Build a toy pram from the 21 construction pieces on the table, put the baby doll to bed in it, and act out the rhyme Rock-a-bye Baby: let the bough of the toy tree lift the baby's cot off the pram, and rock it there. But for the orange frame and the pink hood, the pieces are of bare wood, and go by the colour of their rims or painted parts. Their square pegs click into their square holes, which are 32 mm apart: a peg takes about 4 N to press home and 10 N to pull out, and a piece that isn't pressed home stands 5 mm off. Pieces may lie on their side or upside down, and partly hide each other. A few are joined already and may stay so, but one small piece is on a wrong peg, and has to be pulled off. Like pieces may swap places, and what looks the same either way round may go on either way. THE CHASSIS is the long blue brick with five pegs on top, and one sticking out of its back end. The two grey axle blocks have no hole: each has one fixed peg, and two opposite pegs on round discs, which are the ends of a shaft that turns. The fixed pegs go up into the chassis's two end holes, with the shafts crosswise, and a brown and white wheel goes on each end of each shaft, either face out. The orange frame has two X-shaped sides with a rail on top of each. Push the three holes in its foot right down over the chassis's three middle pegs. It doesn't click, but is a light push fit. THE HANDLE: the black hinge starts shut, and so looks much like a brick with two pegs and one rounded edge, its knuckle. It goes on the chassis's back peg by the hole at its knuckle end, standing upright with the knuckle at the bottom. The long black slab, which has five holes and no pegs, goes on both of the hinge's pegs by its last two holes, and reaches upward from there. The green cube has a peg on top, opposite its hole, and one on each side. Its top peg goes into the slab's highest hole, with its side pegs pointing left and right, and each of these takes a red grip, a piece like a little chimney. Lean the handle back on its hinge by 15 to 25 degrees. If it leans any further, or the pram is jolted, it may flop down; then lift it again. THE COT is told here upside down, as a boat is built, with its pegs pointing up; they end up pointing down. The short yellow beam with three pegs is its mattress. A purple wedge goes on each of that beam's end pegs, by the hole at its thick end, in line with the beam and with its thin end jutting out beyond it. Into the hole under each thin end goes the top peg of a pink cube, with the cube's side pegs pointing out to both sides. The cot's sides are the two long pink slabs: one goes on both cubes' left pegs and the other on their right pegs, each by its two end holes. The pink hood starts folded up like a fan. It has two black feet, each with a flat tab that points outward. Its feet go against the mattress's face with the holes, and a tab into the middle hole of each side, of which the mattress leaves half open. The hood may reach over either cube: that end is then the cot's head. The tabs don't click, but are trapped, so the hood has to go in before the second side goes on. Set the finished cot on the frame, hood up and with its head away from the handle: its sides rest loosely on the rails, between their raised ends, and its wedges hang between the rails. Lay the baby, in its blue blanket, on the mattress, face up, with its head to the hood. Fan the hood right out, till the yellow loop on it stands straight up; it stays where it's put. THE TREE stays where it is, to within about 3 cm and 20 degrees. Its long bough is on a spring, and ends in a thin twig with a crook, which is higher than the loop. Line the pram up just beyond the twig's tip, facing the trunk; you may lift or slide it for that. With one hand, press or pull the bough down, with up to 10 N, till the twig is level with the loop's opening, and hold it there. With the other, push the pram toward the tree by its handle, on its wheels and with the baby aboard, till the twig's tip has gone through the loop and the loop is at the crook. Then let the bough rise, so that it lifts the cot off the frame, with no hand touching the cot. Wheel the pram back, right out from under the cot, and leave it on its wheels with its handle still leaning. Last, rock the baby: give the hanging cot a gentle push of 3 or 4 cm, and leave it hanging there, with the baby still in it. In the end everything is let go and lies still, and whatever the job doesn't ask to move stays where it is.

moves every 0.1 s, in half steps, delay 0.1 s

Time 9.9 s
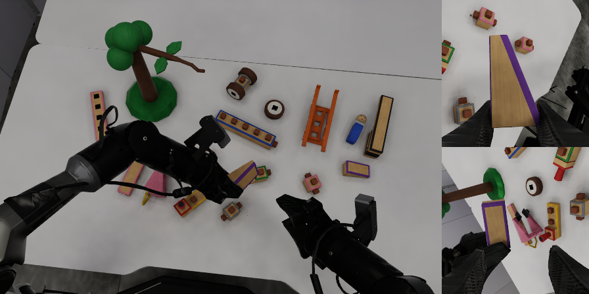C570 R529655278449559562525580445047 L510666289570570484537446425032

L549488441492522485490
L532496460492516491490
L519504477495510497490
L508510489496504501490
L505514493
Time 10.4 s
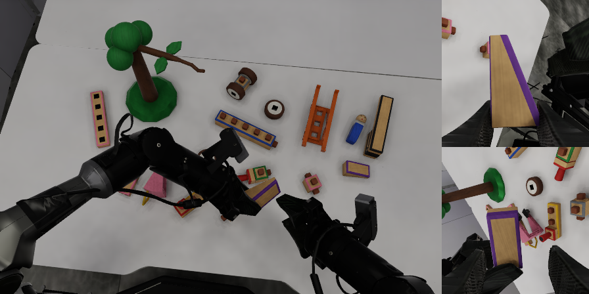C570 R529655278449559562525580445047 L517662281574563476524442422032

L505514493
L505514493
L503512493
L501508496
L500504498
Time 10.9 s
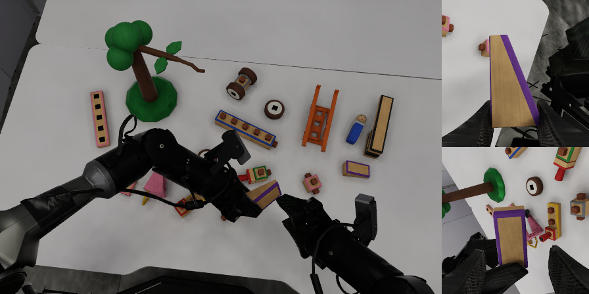C570 R529655278449559562525580445047 L518663281573563474524441423032

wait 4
R495504509502498498500
R491508520506496497500
R490510524507496495500
R490508526508496497500
R488514526
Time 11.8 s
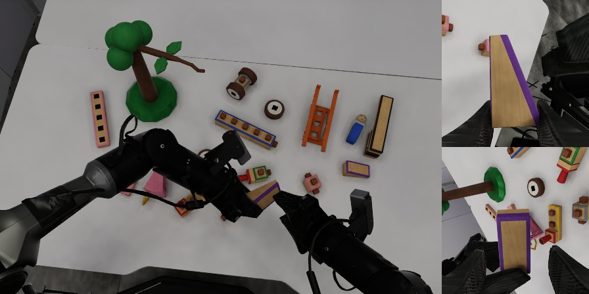C570 R528657280448559562528580447047 L518663281573563474524441423032

R488514524
R489512520
R491512518
R490510516
R490512516
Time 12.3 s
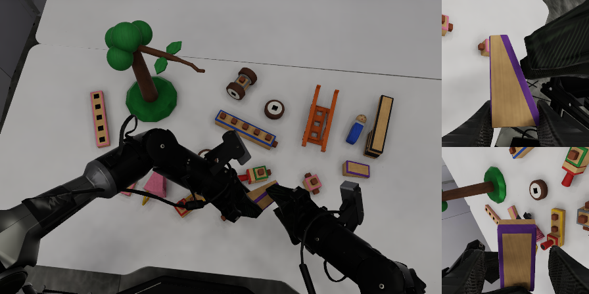C570 R526659284448559562529581449047 L518663281573563474524441423032

R492510513
R494508513
R494508513
R496506511
R497504509
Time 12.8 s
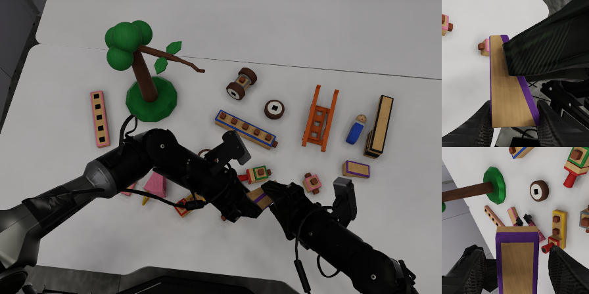C570 R524661286448559562529581448047 L518664281573563474524441423032

R499500506
R501500504500502500472
R501500504500502500472
R500502502500502500485
R501500504500502500489
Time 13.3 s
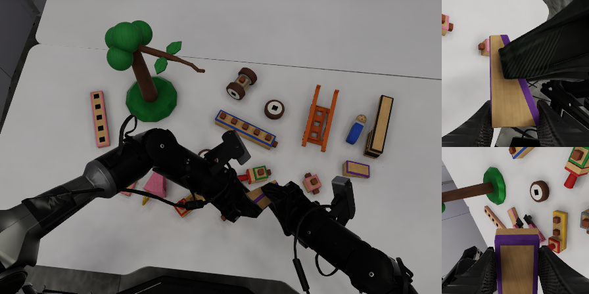C570 R524662287448559562529581449031 L518664281573563474524441423032

R500500502500502500489
R500500502500502500489
hold
hold
hold
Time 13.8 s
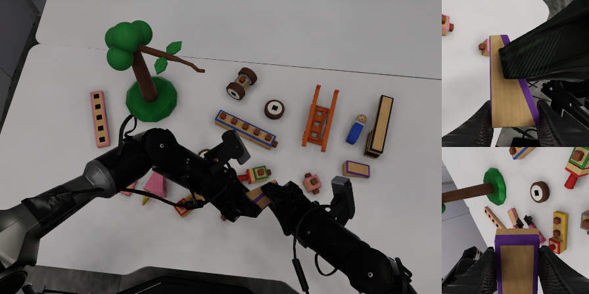C570 R524662287448559562529581449031 L518664281573563474524441423032

hold
L502500498500500500519
L502500498500500500519
L502500500500500500514
L499500504
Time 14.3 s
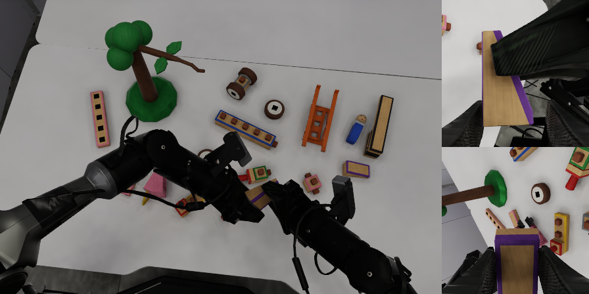C570 R524661287449558563528581448031 L518664280573563473523441423048

L499500506
L499500506
L499500506
L482486513
L465472520
L451460522500498502500
L443450523
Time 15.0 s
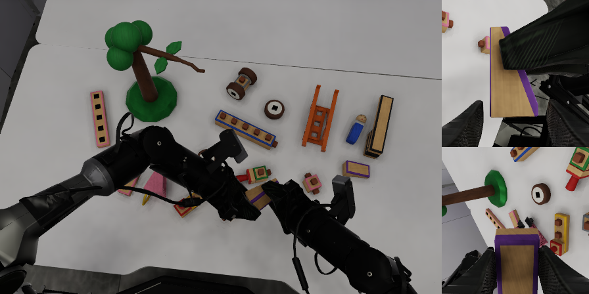C570 R524661287449558563529581449031 L515663282573563473524439424049

L422454531509488507500
L403462538514480514500
L375476542518468521500
L359488543517460528500
R475500510492492501490 L348496538517454532500
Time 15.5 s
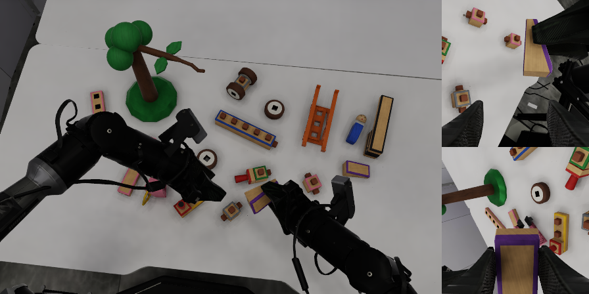C570 R524661287449559563529581448031 L497655289571570486539446425049

R448500518482484503490 L346498535519450531500
R420508529470476501490 L344500527519448531500
R406516531464472500490 L341502521519446529500
R400540532452472491490 L340502515521444529500
R398558533445472486490 L340502511523442531500
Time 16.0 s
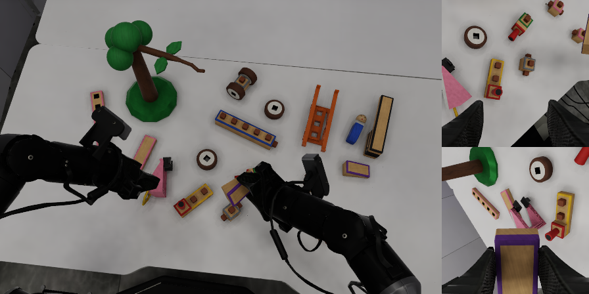C570 R511663292441567545537572441031 L466655294554583515572464440049

R407584529439478473490 L344502503525442530500
R421606525436482466490 L350500498525442528500
R442620519438490455490 L365498491522446525500
R462630514443496448490 L376498487522450523500
R483622509455502448490 L394498485520456521500
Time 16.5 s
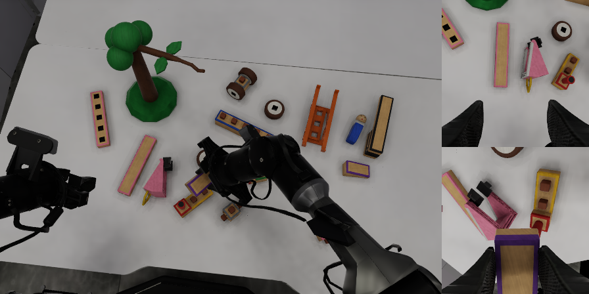C570 R493682299453588505558534426031 L436656292526587542594486470049

R497612505464506451490 L404496483519460519500
R511586506478508465490 L416494483519464517500
R518568509486508478490 L424494484519468515500
R515538508494506489490 L450494492514478510500
R509516505497504494490 L472494500509488507500
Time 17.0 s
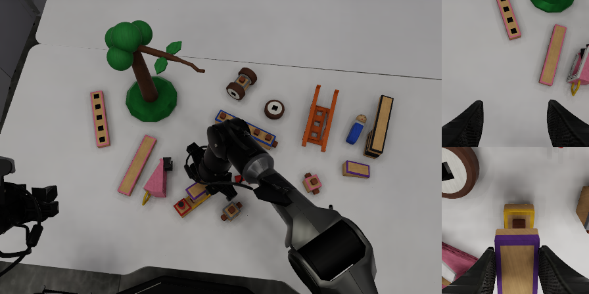C570 R492702300477596486562503421031 L420656288505584554600498494049

R505504503 L486492504509496505500
R503500504 L491492506507498505500
L493492505507498503500
L493492505507498503500
L497492505507500503500
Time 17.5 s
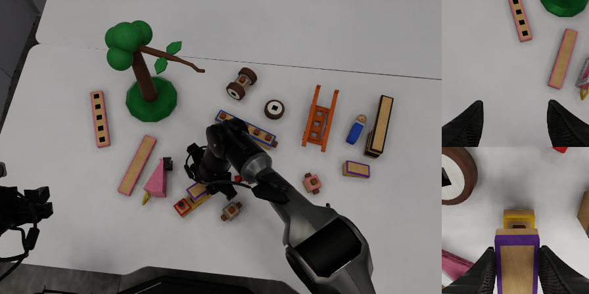C570 R493703301478597486562502421031 L417656287501583556600500498049

L497496505
hold
hold
hold
hold
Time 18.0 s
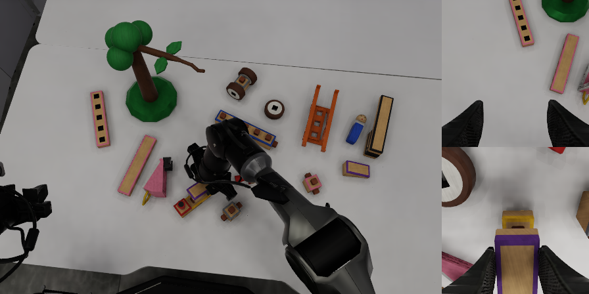C570 R493703301479597486561502421031 L417655288500581558600501498049

R509502507
R518506511
R523508515
R523510515
R518510511
R509512505
R504516501
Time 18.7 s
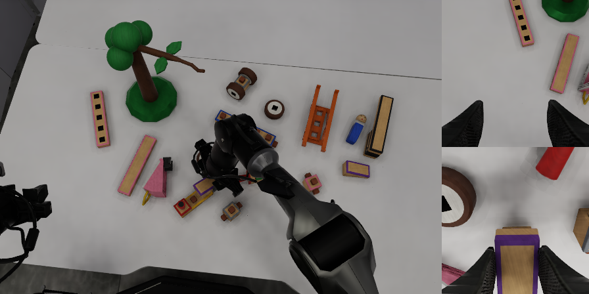C570 R497705303479597486560501420031 L417655288500581558600501498049

R500516500
R500516500
R500516500
R498512500
R498510500
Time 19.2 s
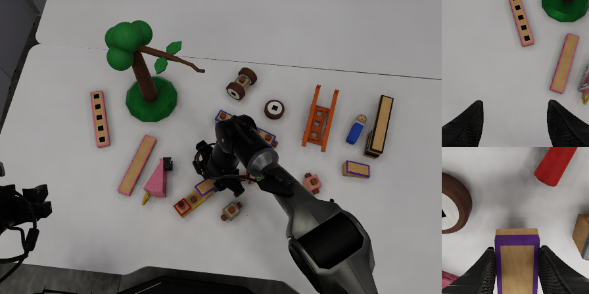C570 R497706303479597485560500420031 L417655288500581558600501498049

R498508500
R498506500
R500506500
R500506500
R498504500
hold
